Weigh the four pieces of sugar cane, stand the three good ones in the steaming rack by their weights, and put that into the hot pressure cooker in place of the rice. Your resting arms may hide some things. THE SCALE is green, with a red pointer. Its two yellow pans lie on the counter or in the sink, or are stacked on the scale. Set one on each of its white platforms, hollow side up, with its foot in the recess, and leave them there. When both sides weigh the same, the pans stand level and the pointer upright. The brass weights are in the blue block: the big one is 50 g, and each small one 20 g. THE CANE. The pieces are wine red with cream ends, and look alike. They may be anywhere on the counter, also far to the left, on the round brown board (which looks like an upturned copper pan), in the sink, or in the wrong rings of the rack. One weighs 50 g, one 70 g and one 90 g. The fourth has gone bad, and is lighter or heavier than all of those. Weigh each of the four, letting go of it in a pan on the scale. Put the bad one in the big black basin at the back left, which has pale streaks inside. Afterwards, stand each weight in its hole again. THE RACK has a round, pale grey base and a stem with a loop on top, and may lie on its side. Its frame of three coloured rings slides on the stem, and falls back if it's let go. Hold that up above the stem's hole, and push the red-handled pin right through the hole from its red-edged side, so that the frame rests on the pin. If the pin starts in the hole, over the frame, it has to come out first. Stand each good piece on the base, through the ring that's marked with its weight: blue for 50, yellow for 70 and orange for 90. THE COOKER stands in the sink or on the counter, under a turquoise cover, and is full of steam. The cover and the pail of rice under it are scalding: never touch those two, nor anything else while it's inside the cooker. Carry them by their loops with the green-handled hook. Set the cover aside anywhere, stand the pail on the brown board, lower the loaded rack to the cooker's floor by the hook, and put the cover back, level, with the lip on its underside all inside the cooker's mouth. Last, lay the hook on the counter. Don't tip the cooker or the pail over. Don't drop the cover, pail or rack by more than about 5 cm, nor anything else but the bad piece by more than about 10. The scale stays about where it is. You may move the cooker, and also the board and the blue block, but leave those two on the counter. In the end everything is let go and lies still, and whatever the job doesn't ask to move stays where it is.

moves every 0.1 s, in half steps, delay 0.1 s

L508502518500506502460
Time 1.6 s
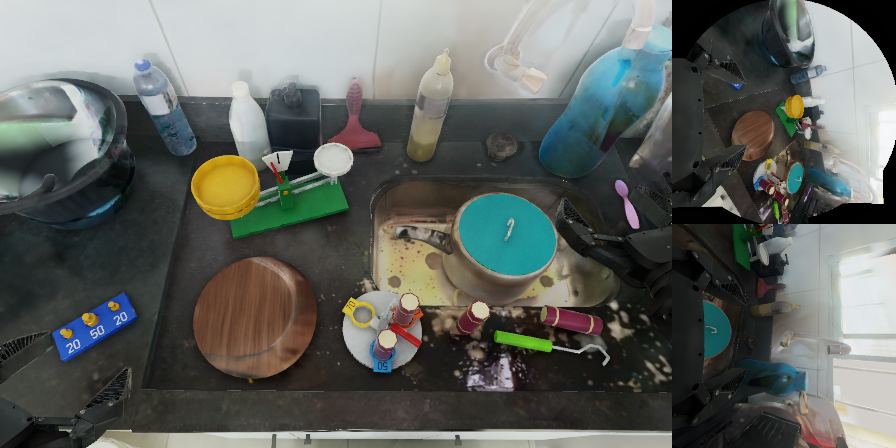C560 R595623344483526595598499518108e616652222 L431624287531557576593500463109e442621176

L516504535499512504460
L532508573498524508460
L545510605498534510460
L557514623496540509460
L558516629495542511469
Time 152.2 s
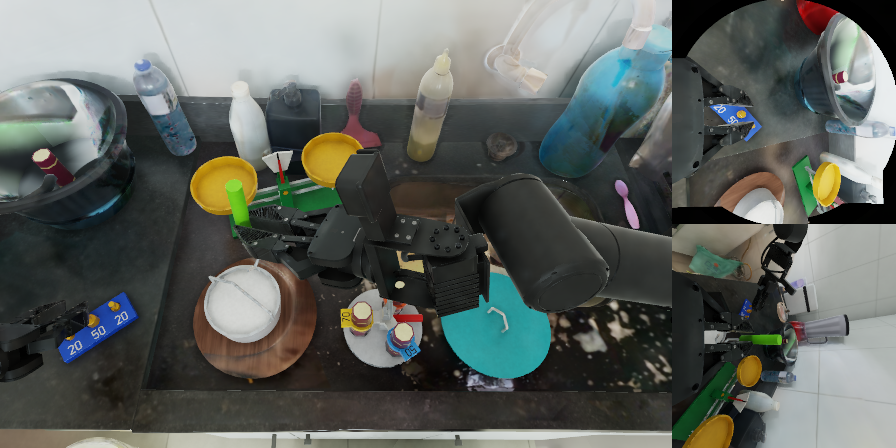C560 R475609320413531538543512590018e613607290 L398655308502576564600500496032e419602192

R636518489487530509490
R639516488486530509490
R639516488486530509490e603540414
R641516488487530509490e602532401
R639516488487530511490
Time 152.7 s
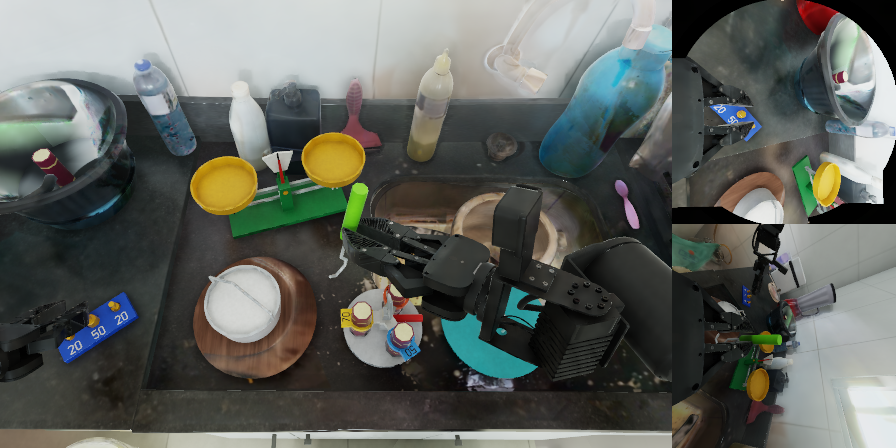C560 R509611319423529557564525573018e638615274 L398655308502576564600500496032e419602192

R638518490487532509490
R600534487488524505490
R565550487493514502490
R528552488495506503490
R505554489
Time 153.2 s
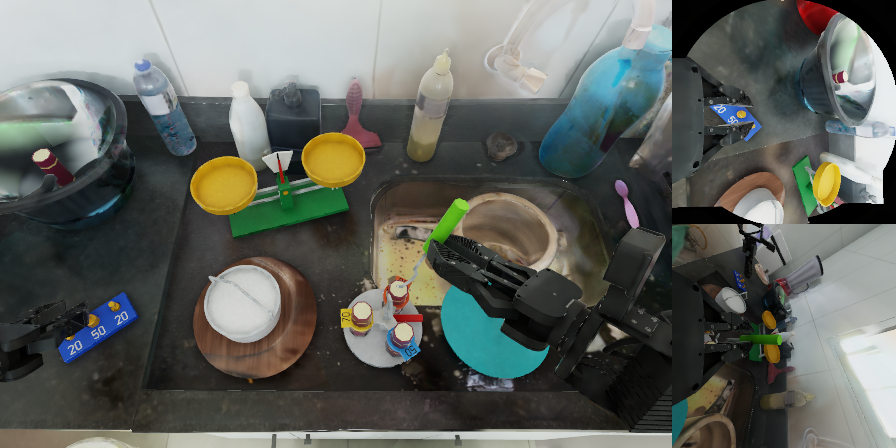C560 R534618317434528570575534557018e658613252 L398655308502576564600500496032e419602192

R496532491
R497512495
hold
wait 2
R495500495
R488500491
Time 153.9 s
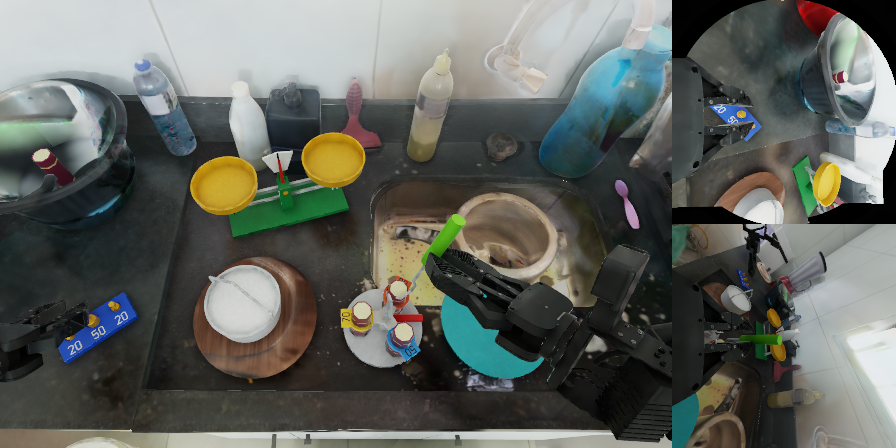C560 R534623315435529570575535556018e658615249 L398655308502576564600500496032e419602192

R481498485
R478496482
R479490485
R483486486
R488480491
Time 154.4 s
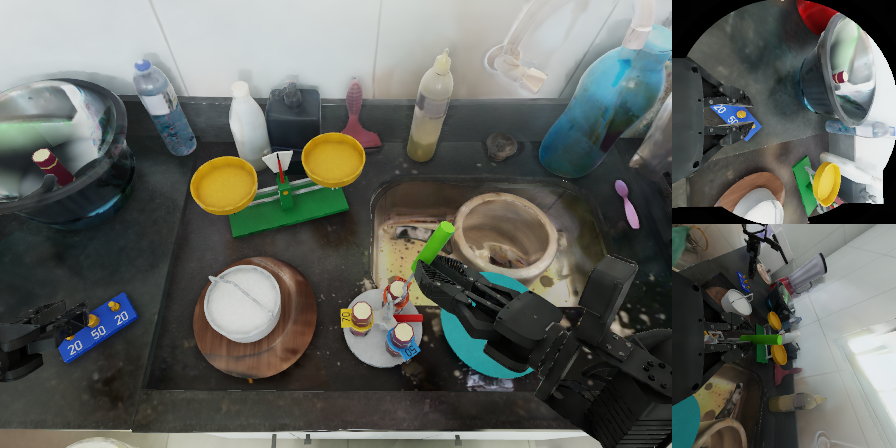C560 R530622312435530570575535555018e654619252 L398655308502576564600500496032e419602192

R491478494
R498476500
R502474500
R501470502
R501464502
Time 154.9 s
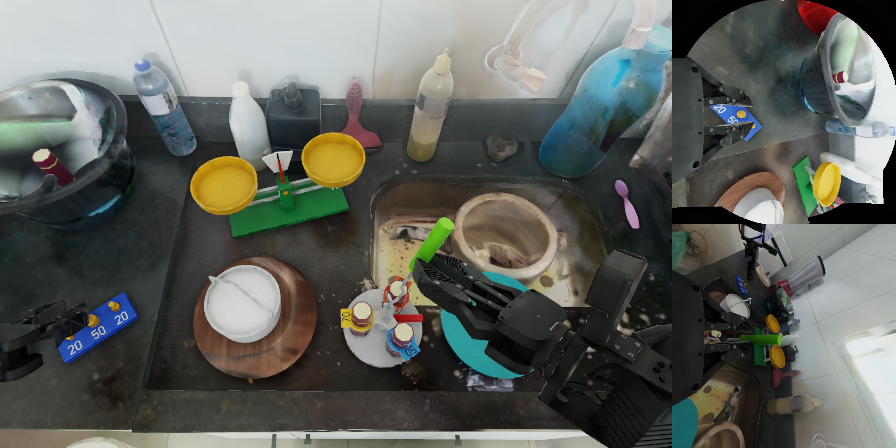C560 R529618311434530569575536555018e652619255 L398655308502576564600500496032e419602192

R500460502
R498460501
R498474501
R500482502
R500490500
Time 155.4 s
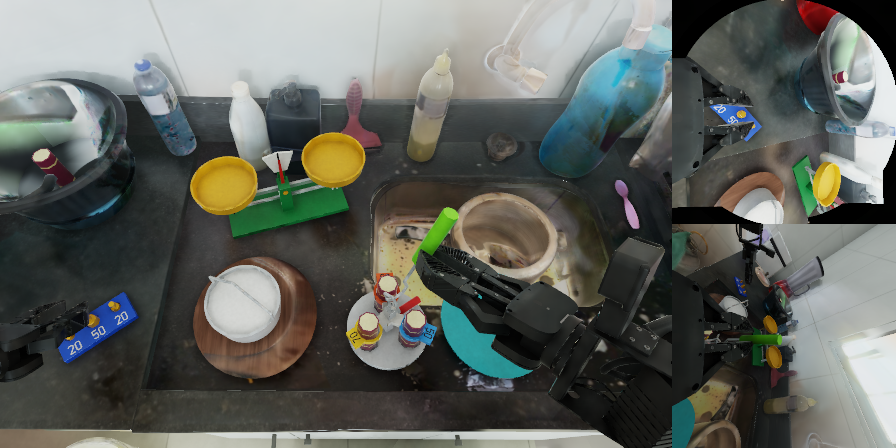C560 R529613311435531569575535555018e651618258 L398655308502576564600500496032e419602192

R500490500
R500490500
R500490502
R500494502
R500496500
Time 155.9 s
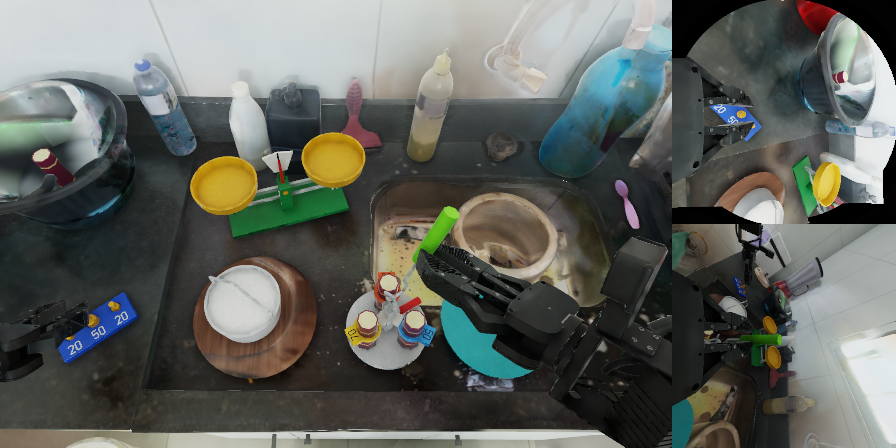C560 R529612311435530569575535556018e651617258 L398655308502576564600500496032e419602192

hold
hold
hold
hold
hold
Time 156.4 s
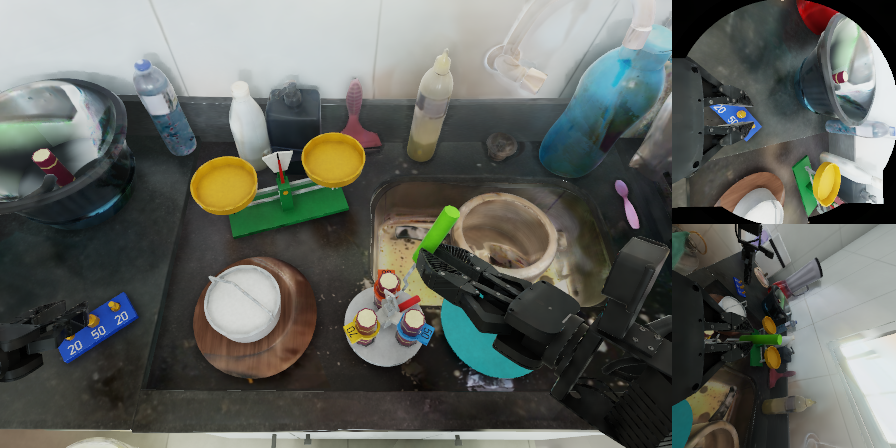C560 R529612311434530569575535556018e651617258 L398655308502576564600500496032e419602192

hold
hold
R505498503500502500490
R510496509500504500490
R527492517499510498490
R540486524499514498490
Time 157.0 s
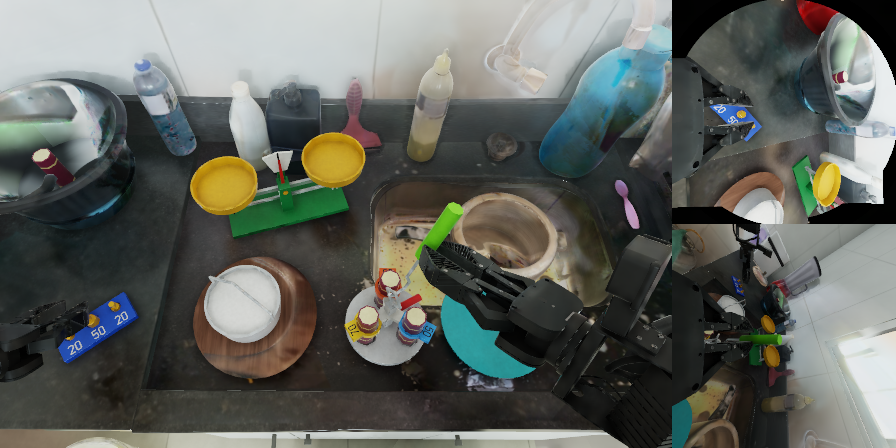C560 R531611312436530571576535554018e652617258 L398655308502576564600500496032e419602192

R552478533502518500490
R559478539502522500490
R568482543500524500490
R573482546500526500490
R581486548500528498490e517488479
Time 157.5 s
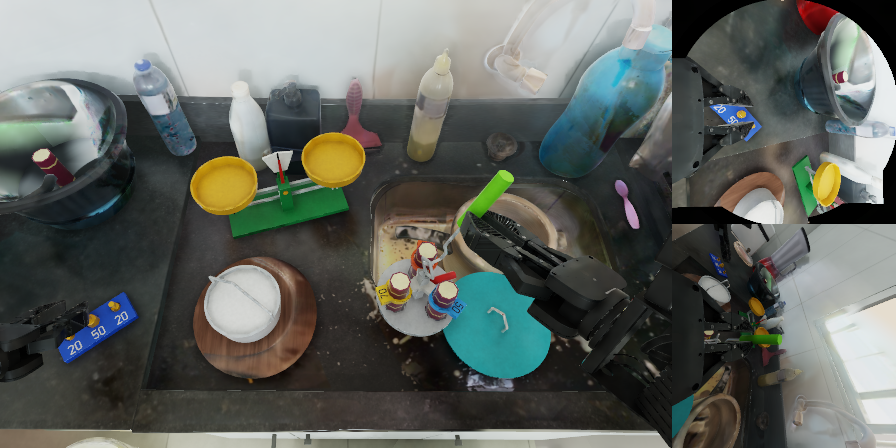C560 R545606322450529582585536539018e657612256 L398655308502576564600500496032e419602192

R581492548500528498490e515492481
R582498551498530500490
R582500551498530500490
R581502550500528500490
R582506551500528498490
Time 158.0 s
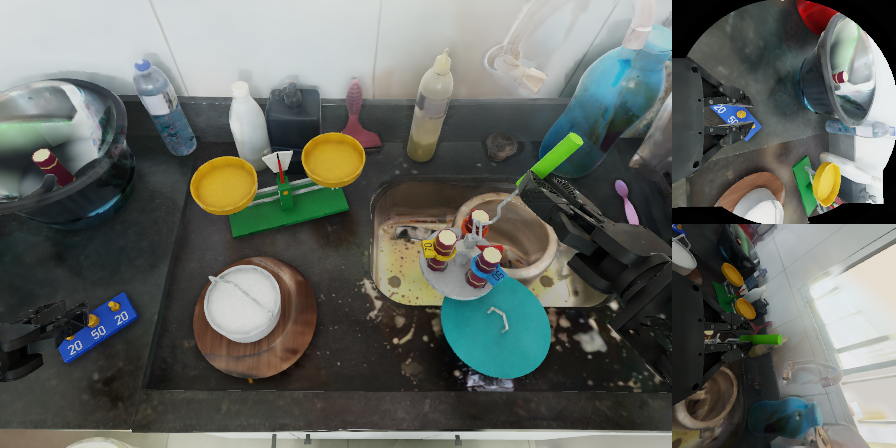C560 R566604334473530592592536516018e660609252 L398655308502576564600500496032e419602192

R582512551499530498490
R582514551500530498490e498510493
R575518547500526500490
R572522542498526500490
R561524535498522500490
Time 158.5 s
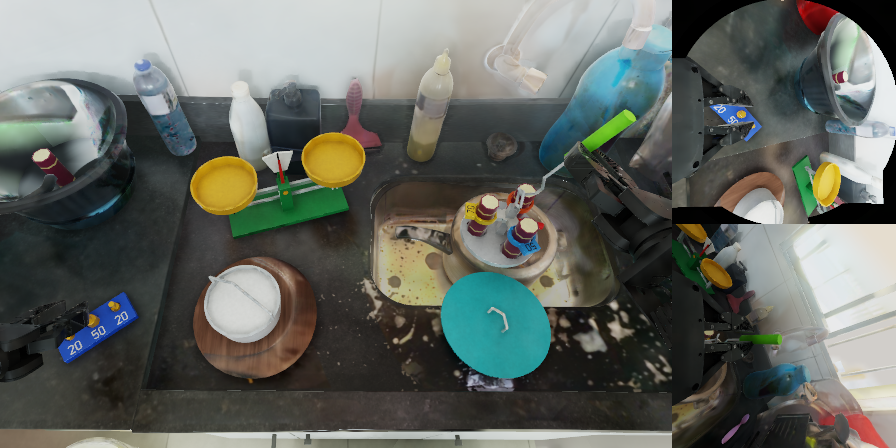C560 R586606347497529595593535492018e661609249 L398655308502576564600500496032e419602192

R550524531500518500490
R532536520498512500490
R516546510498506500490
R505538503
R502528499
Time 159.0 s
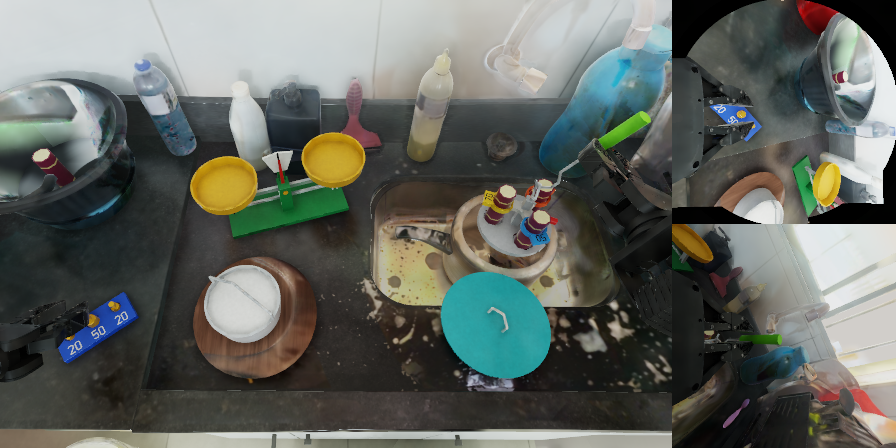C560 R595613352508529595592535482018e660612248 L398655308502576564600500496032e419602192

R500514500
R500508500
hold
hold
hold
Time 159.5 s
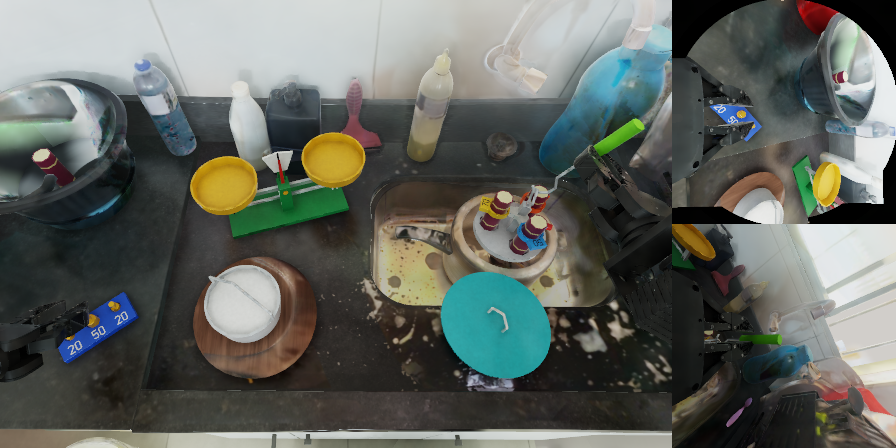C560 R595616352508530595592535481018e660613247 L398655308502576564600500496032e419602192

hold
hold
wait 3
R501504504
R504510507
R503526505
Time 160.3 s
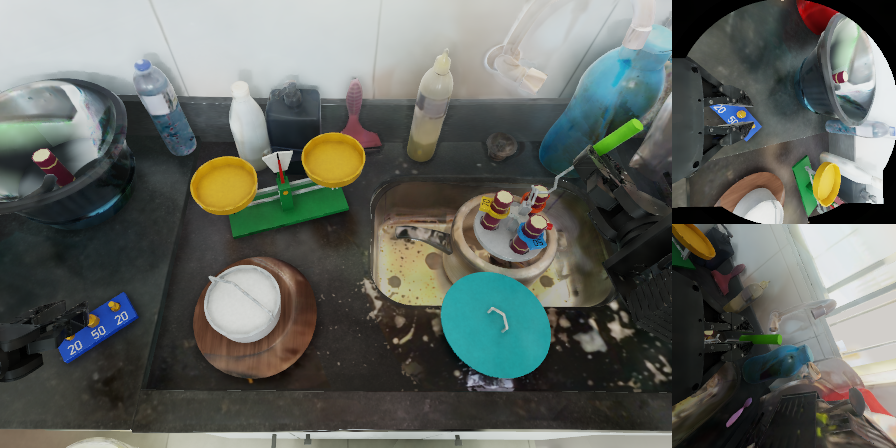C560 R595616353508530595592535482018e660613247 L398655308502576564600500496032e419602192

R502538500
R500554498
R500562498
R499568498
R499570498
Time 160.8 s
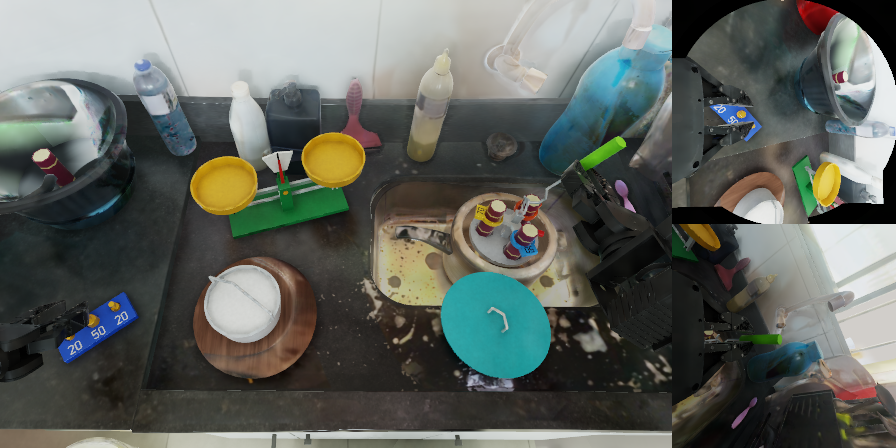C560 R596627353508529595592535482018e659617244 L398655308502576564600500496032e419602192

R500570498
R500568498e483534475
R500566498e481536475
R500566498
R502562499
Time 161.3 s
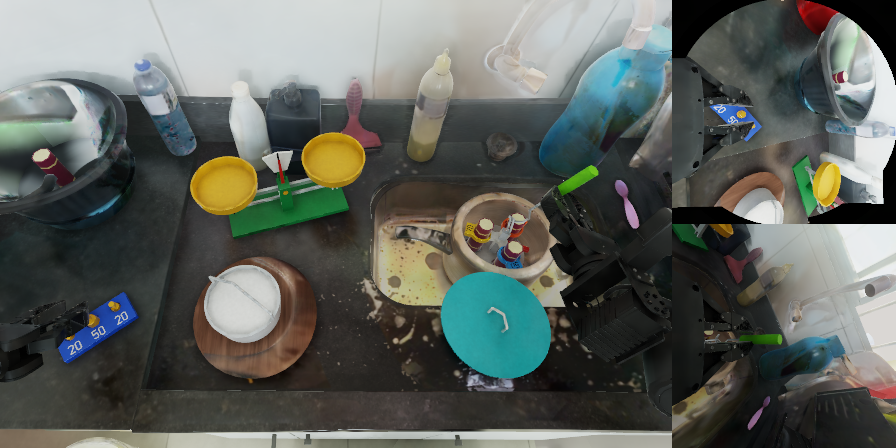C560 R595644353508529595592535482018e655624239 L398655308502576564600500496032e419602192

R500560498
R499544498
R494530499
R491518502
R491518502
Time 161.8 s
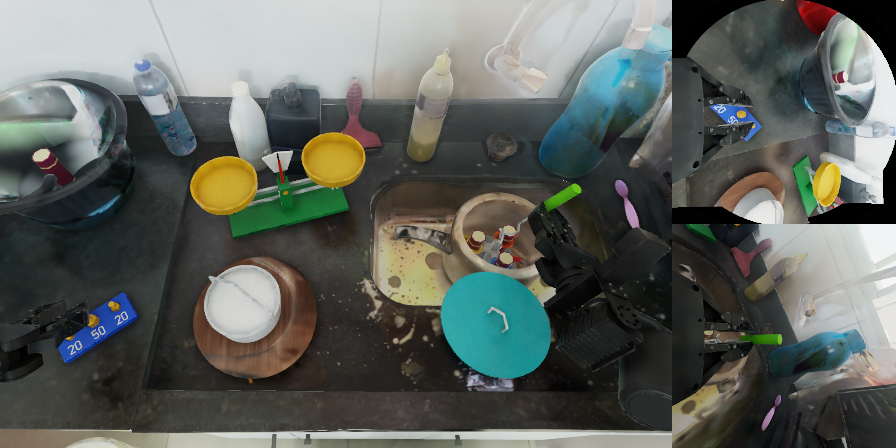C560 R595655353508530595592535482018e652629237 L398655308502576564600500496032e419602192

R496522499
R499528498
R507530496
R514530493
R523524491
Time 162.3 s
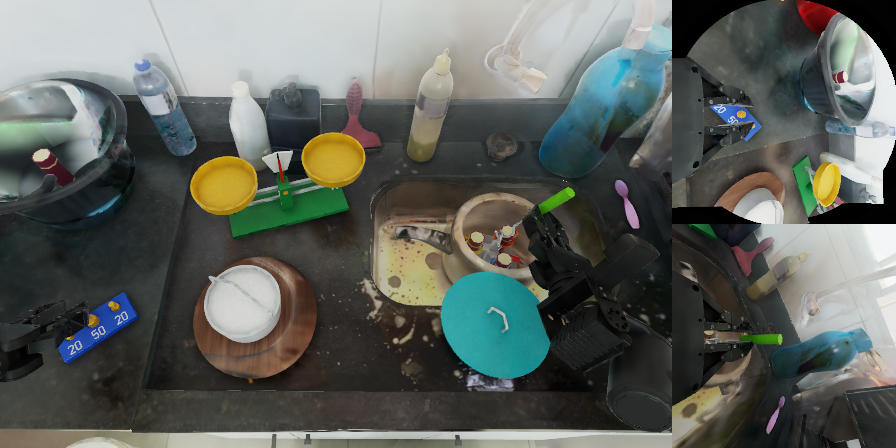C560 R594658354507529596592536482018e651630236 L398655308502576564600500496032e419602192

R529518490
R527512492
R522510493
R512508495
R505508495
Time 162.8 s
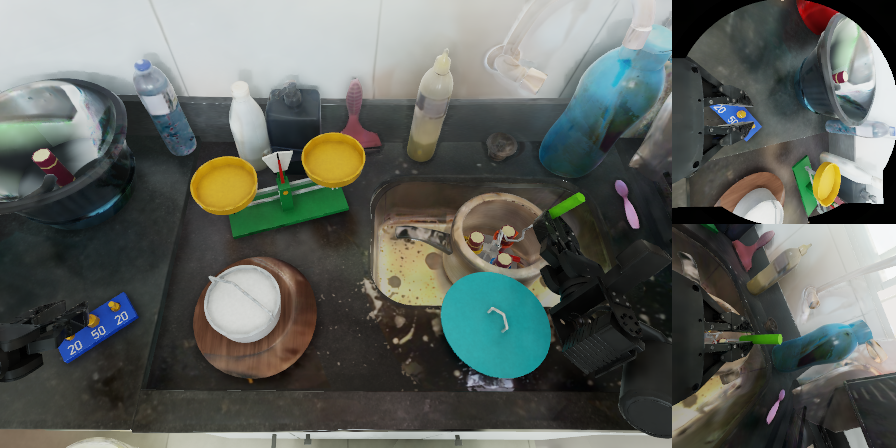C560 R600660353508529595592535482018e653628234 L398655308502577564600500496032e419602192

R503508497
R503508497
R500504498
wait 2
R502482499
R504464499
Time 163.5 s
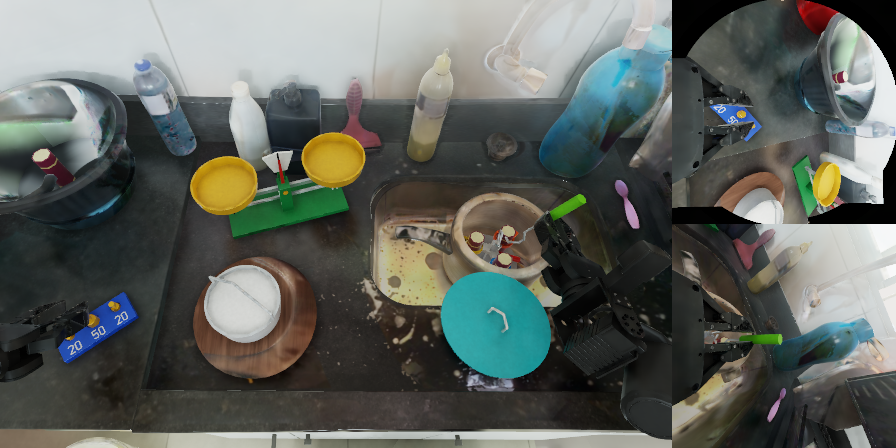C560 R600661352508530595592535481018e655626234 L398655308502577564600500496032e419602192

R498418491502488500490
R492386482502474500490
R475382449502454499490
R458400416503440497490
R449450387501434494490
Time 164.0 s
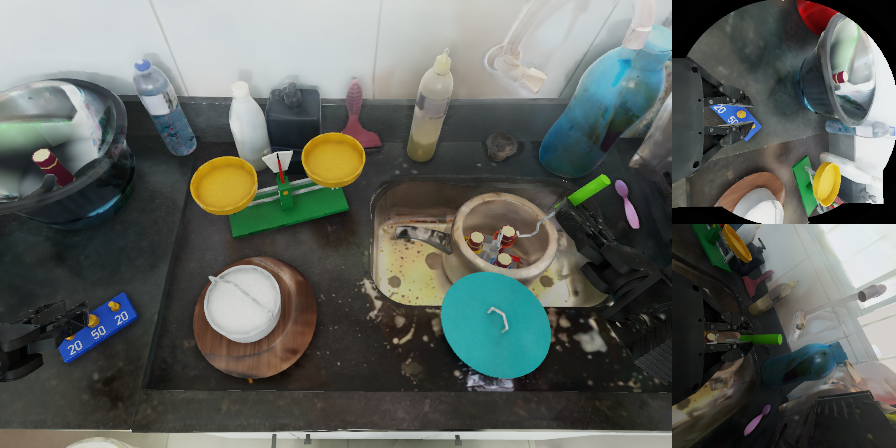C560 R596638344483529594593537505018e667601233 L398655308502577564600500496032e419602192

R442492371499432494490
R460520392493442494490e476342533
R477516425495450495490e473394526
R487530458497468495490
R496542481499486498490
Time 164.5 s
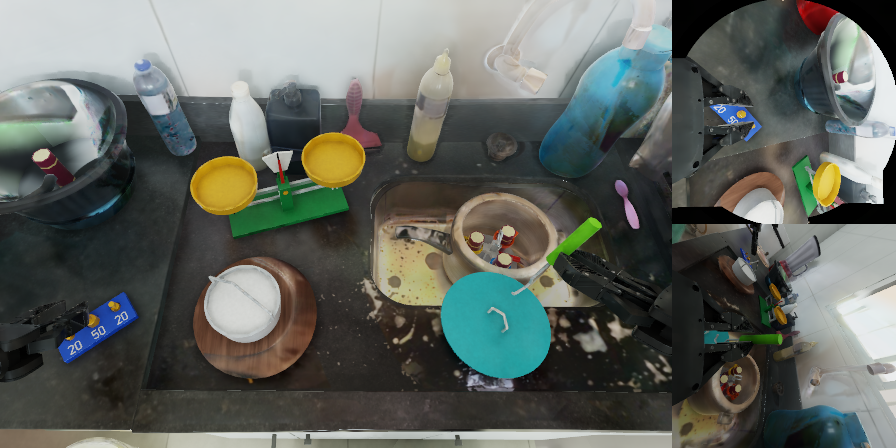C560 R584634320438529573577535553018e669559237 L398655308502577564600500496032e419602192

R491546487498494500490
R492544492
R497526497
R500508500
hold
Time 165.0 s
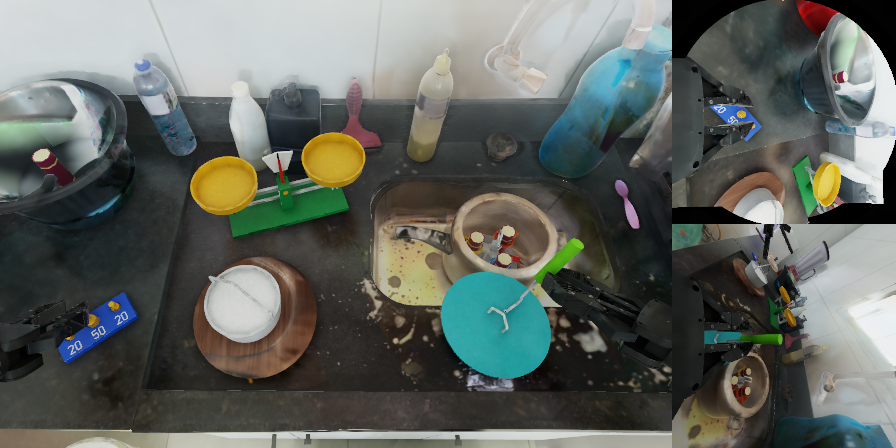C560 R582643317435530569575535555018e671566236 L398655308502577564600500496032e419602192

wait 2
R493502494
R489504487500500502490
R484502482
R482500481
R483492484
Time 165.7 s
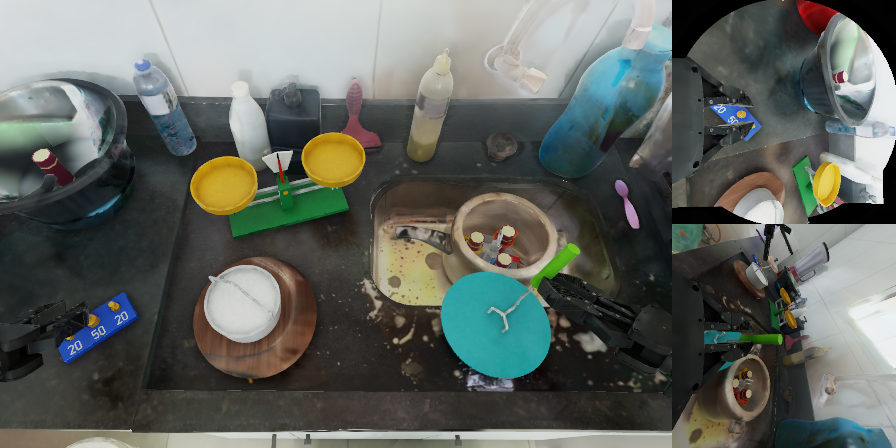C560 R580643315435530570575535556018e671567236 L398655308502577564600500496032e419602192

R485488486
R492482492
R497478497
R501476502
R501476502
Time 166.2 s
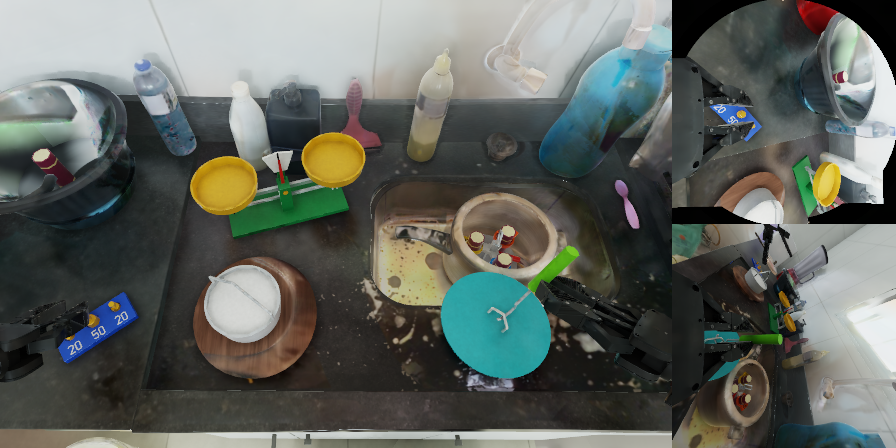C560 R578639313435530569575536555018e670564237 L398655308502577564600500496032e419602192

R500472500
R500468500
R500468500
R500470500
R500482500
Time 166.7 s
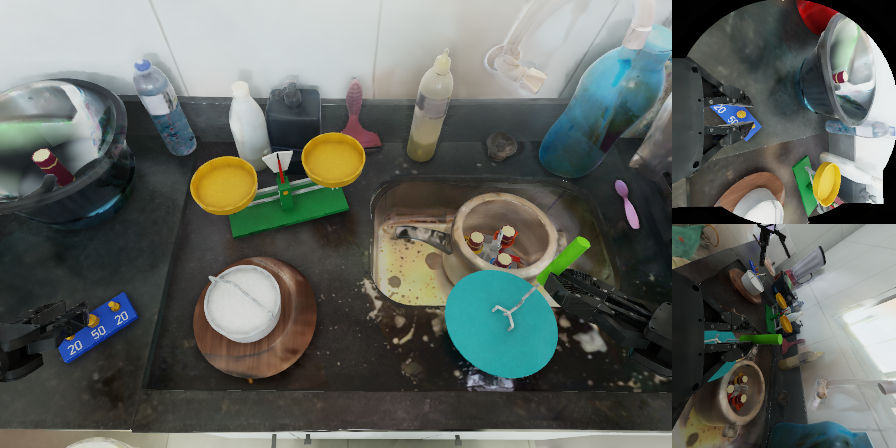C560 R578633313435530569575536555018e668556238 L398655308502577564600500496032e419602192

R498492501
R498496501
R500496502
hold
R500496502
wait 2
R502498507501502502490
R505498514500506502490
R513498532500514500490
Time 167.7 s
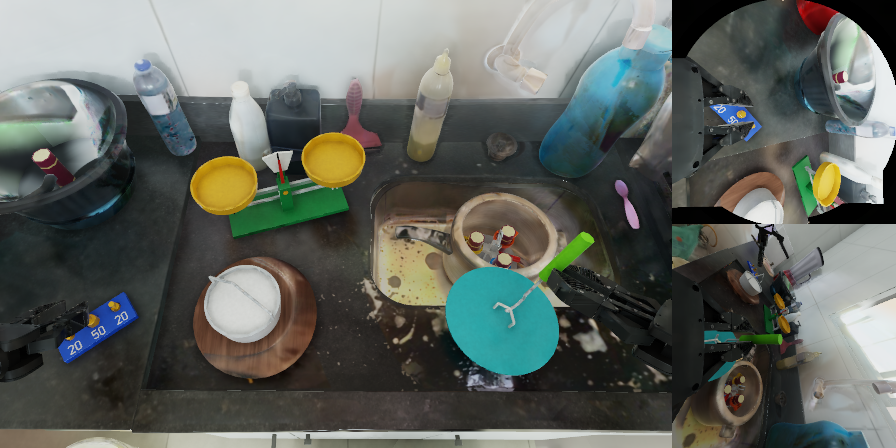C560 R578631314435529570576536554018e667555238 L398655308502577564600500496032e419602192

R518498545500518500490
R523496565502526500490
R530494579502532500490
R531492586501536502490
R534492590502538500490
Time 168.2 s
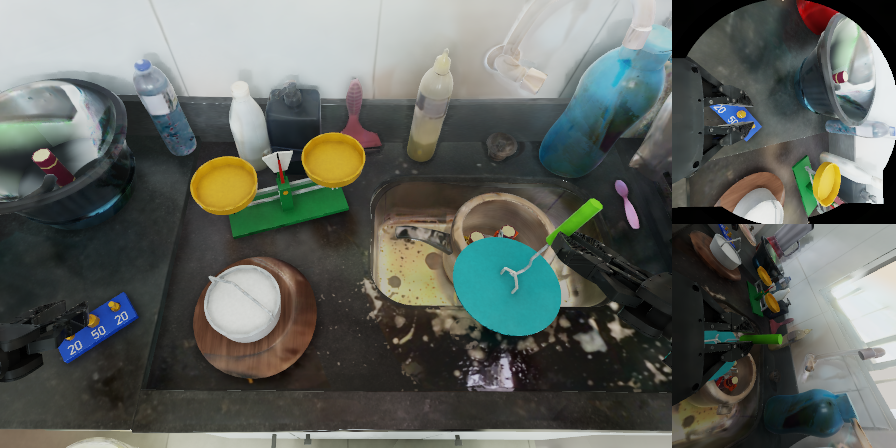C560 R585631329454530583587536535018e670567236 L398655308502577564600500496032e419602192

R532490590501538502490
R534486590503538503490
R528482579505530505490
R521482567505524505490e462602520
R515506541502516500490
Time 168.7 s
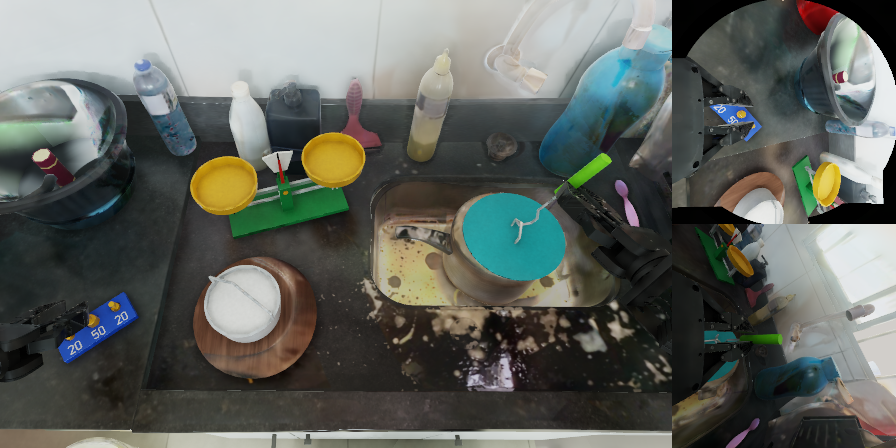C560 R594631350482530594593536506018e668604232 L398655308502577564600500496032e419602192

R505524522502508500490
R502530509
R500526502
R500512500
R500506500
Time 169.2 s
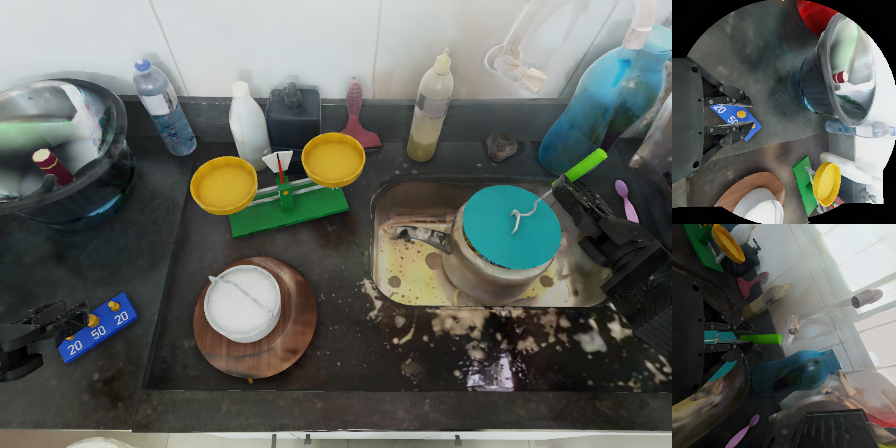C560 R595635354487529595593536501018e664613234 L398655308502577564600500496032e419602192

hold
hold
hold
hold
hold
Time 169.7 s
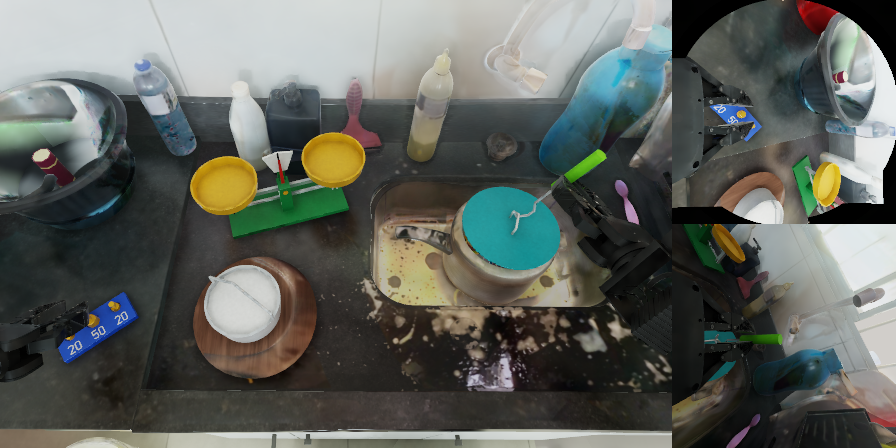C560 R595636354487529595593536501018e663614233 L398655308502577564600500496032e419602192

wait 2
R502506500
R503512503
R502524500
R500532498
R499532498
R498526500
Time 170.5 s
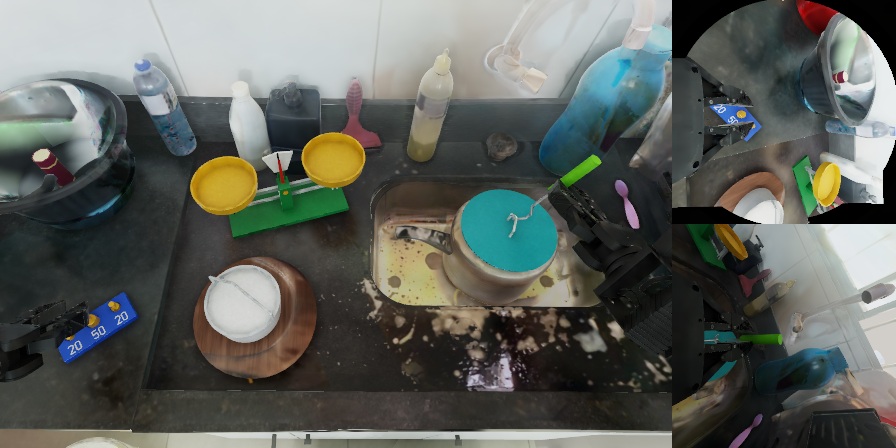C560 R596640355487529595593536502018e662616233 L398655308502577564600500496032e419602192

R498522500
R499524498
R501528496
R503528497
R511526496
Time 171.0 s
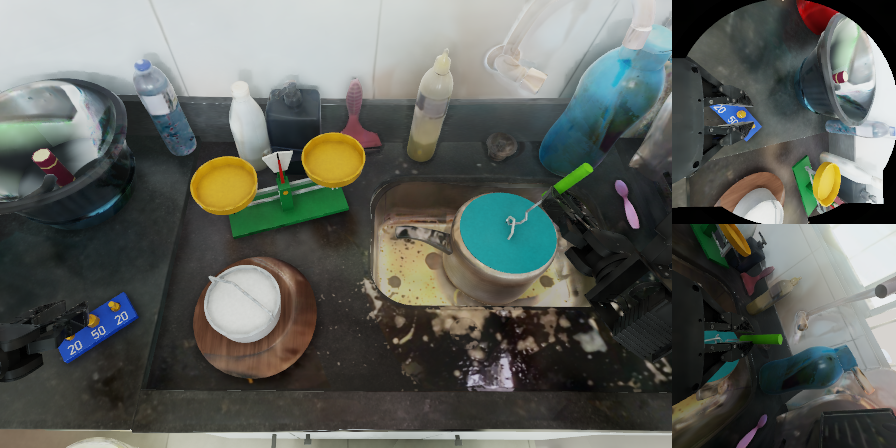C560 R596645355487529595593536502018e661618232 L398655308502577564600500496032e419602192

R515524497
R523518497
R529512499
R527508498
R521506499
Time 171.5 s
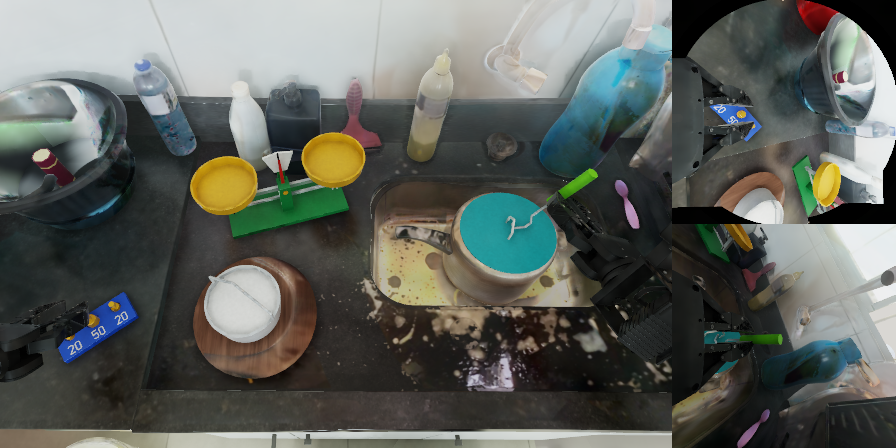C560 R600648355487529595593536502018e662617230 L398655308502577564600500496032e419602192

R513504499
R507504498
R502504499
R500504498
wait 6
R502484500
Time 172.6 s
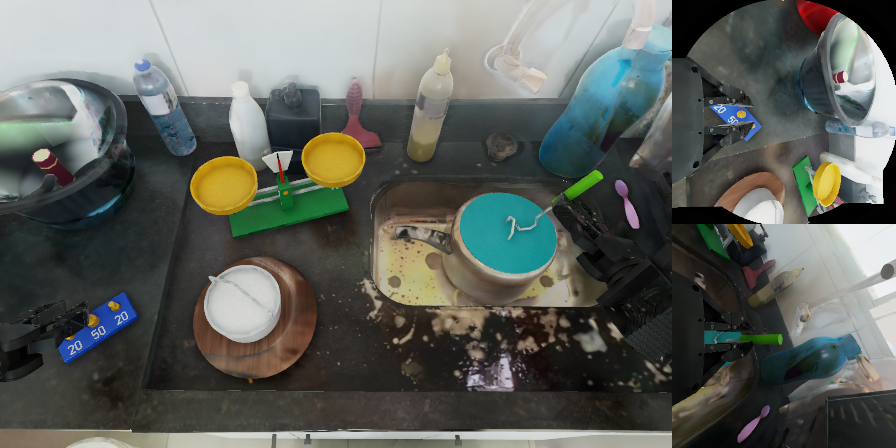C560 R602649355487529595593536501018e664614230 L398655308502577564600500496032e419602192

R504466501
R511446498494496492490
R517436496485492484490
R529432492478484470490
R536444488468476462490
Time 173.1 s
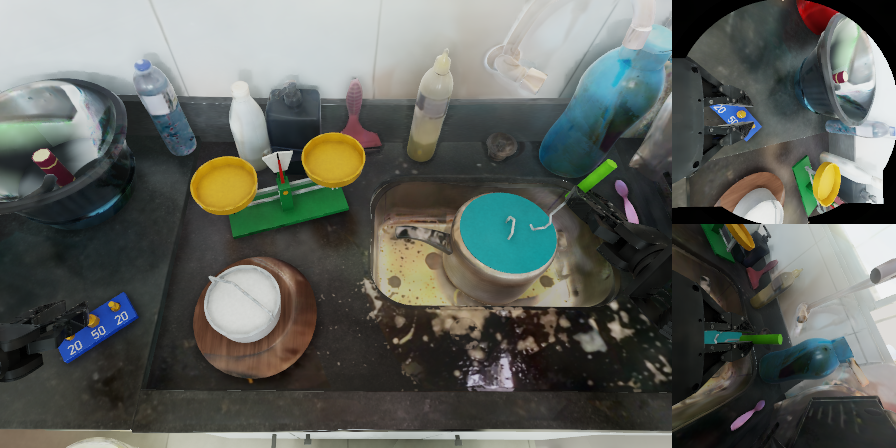C560 R605641353486541590595530501018e669600232 L398655308502577564600500496032e419602192

R538452480468470453490
R538456478470466452490
R534476471472460452490
R529486464472456454490e476354525
R525508457474452453490e467366525
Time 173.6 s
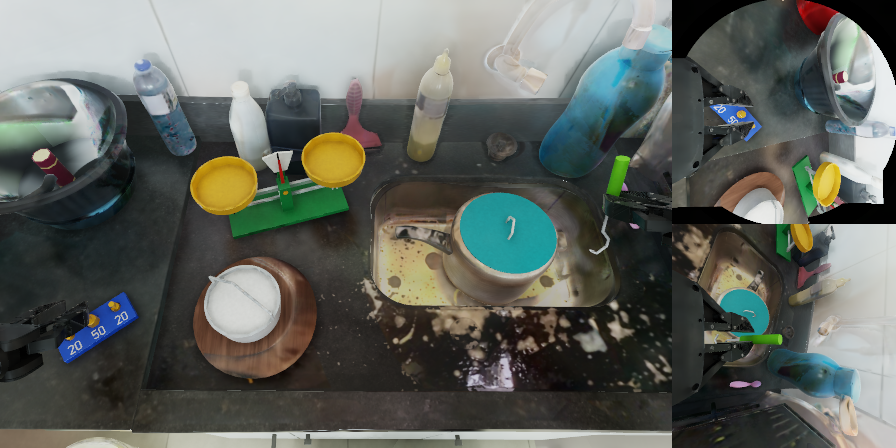C560 R612634345483571568595495529018e671570236 L398655308502577564600500496032e419602192

R522522452476452455490
R518528451479450458490
R512532449483446459490
R509536445481446460490
R507536446480446462490
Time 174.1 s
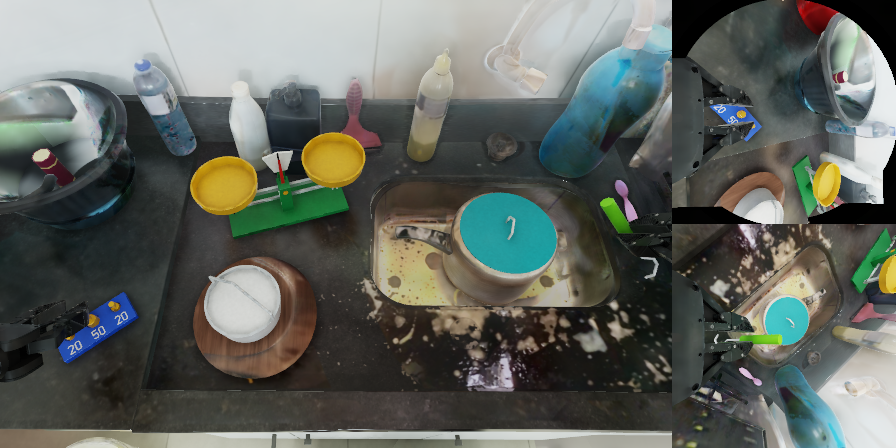C560 R616641332488589545563472572018e663546241 L398655308502577564600500496032e419602192

R508536448480444462490e475468519
R507538444480444462490e472468522
R507538444482446463490
R508540442480446462490
R509542438478444462490
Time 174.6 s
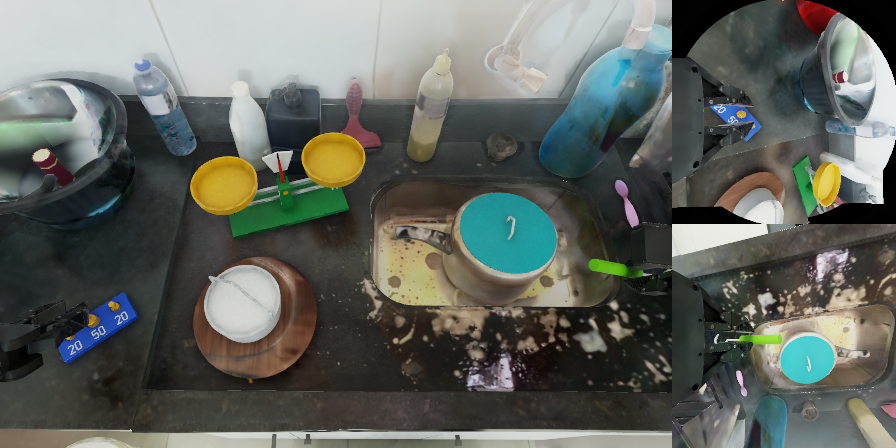C560 R618649319502596527508473596018e655536247 L398655308502577564600500496032e419602192

R509542436478444462490
R511542435480448462490
R511542437482450465490
R508552450485464476490e457506560
R506562465490476483490e472528565
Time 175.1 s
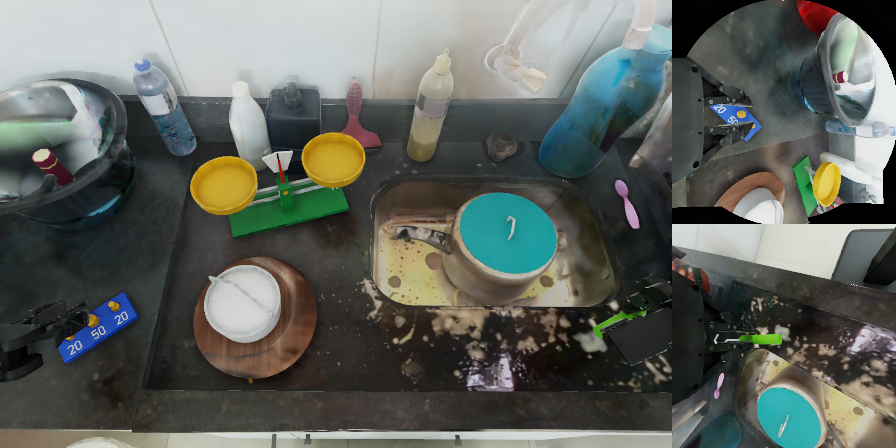C560 R620659305523596517458494590018e640529259 L398655308502577564600500496032e419602192

R503566480494488492490
R499568487497496497490
R501546496
R498526493
R498508500498500500517
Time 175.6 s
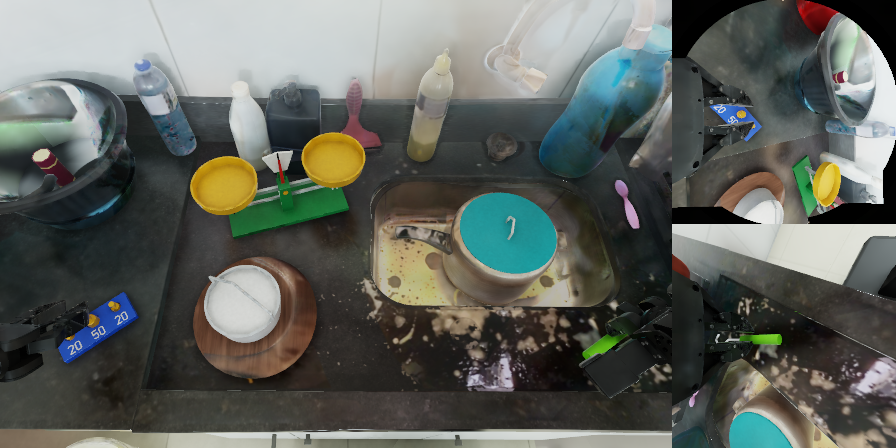C560 R621673302528595516451499587018e637537272 L398655308502577564600500496032e419602192

R499506498498500501517
R500504498500500502514
R504500501500500500506
hold
hold
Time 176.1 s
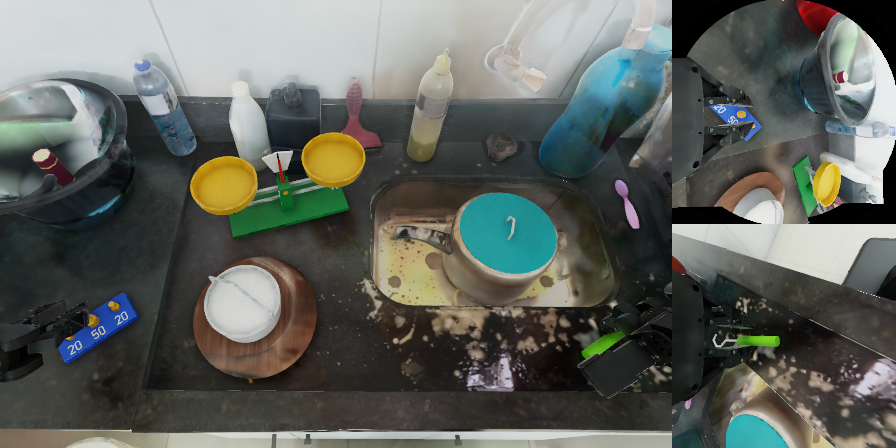C560 R621674301527595515451500587033e637537272 L398655308502577564600500496032e419602192

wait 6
R498484500
R496466499
R494434499
R494412499
R497422505
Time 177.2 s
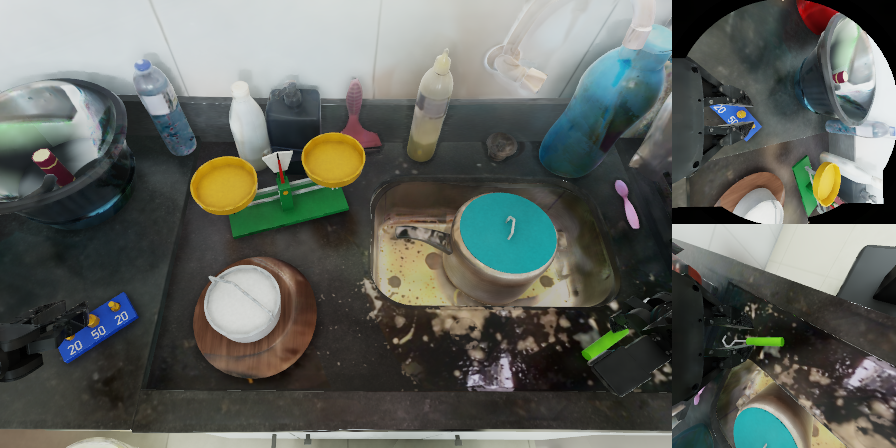C560 R620665300527595514450501587033e637531266 L398655308502577564600500496032e419602192

R500444508
R501472502
R500490502
hold
hold
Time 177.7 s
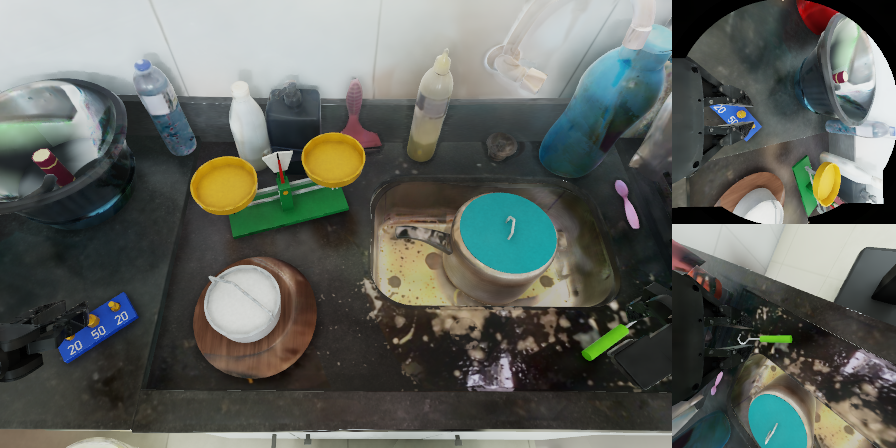C560 R620655301527595516450500587033e637524256 L398655308502577564600500496032e419602192

hold
hold
hold
hold
hold
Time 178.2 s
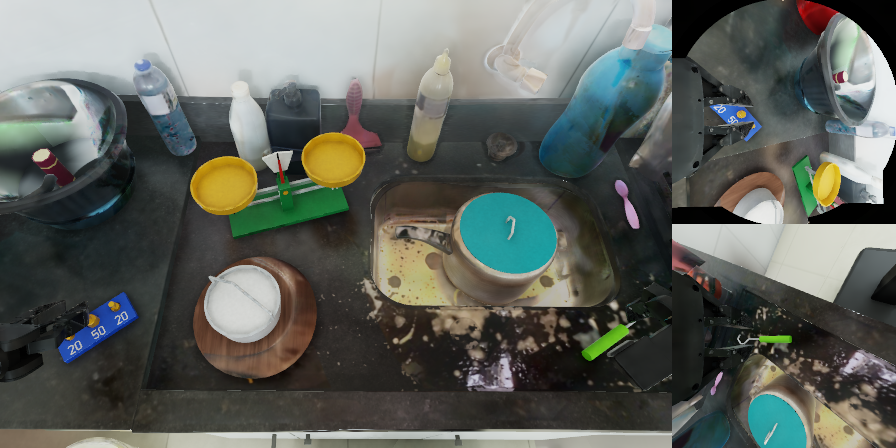C560 R620655301527595515450500587033e637524256 L398655308502577564600500496032e419602192

hold
hold
hold
hold
hold
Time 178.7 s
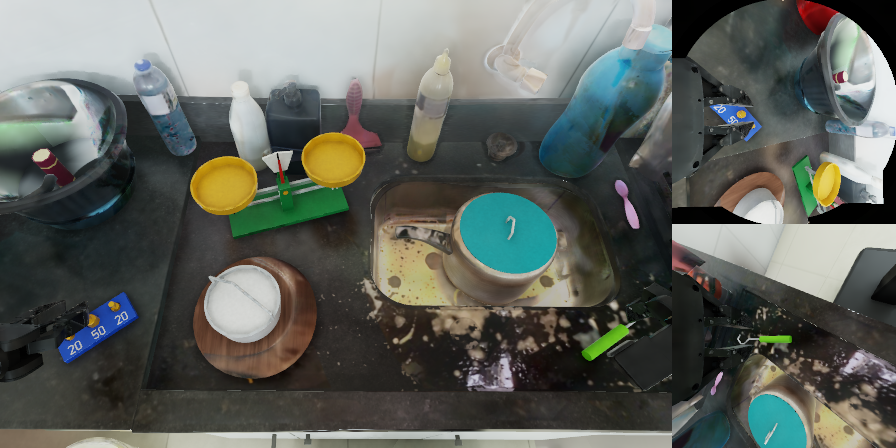C560 R620655301527595515450500587033e637524256 L398655308502577564600500496032e419602192

done
